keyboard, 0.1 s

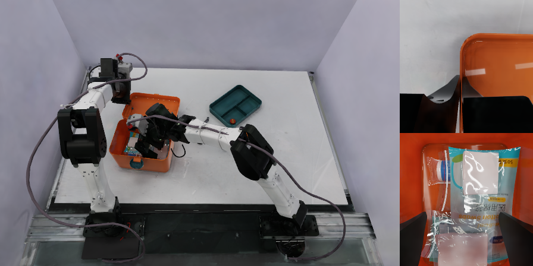R -182 868 472, -75 66 7, 11 2 99, 85. L -276 835 668, 10 80 59, 99 -6 -9, 2. Camera 940, 3 85 52, 100 -3 0

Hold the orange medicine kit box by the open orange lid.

R> d11 r18 s1 k1 e1 l1 L> x2
